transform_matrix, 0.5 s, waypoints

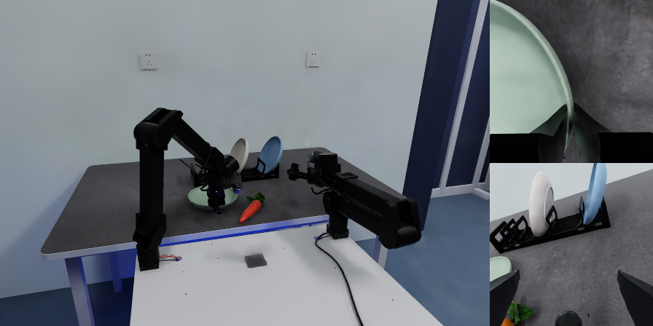R 233 -258 133, 95 22 -23, 13 -92 -36, 92. L 249 66 30, 44 -3 -90, -89 8 -44, 5. Camera -829 246 594, 91 -25 -34, -26 -96 0
right matrix: 0.296 0.129 0.947 0.233 -0.316 -0.922 0.224 -0.258 0.902 -0.365 -0.232 0.133; gripper: 0.092
left matrix: -0.080 -0.894 0.440 0.249 -0.997 0.077 -0.026 0.066 -0.011 -0.441 -0.898 0.030; gripper: 0.005

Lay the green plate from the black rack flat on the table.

right matrix: 0.295 0.129 0.947 0.233 -0.315 -0.922 0.225 -0.258 0.902 -0.365 -0.231 0.134
left matrix: -0.080 -0.894 0.440 0.249 -0.997 0.076 -0.025 0.066 -0.011 -0.441 -0.897 0.022; gripper: 0.000
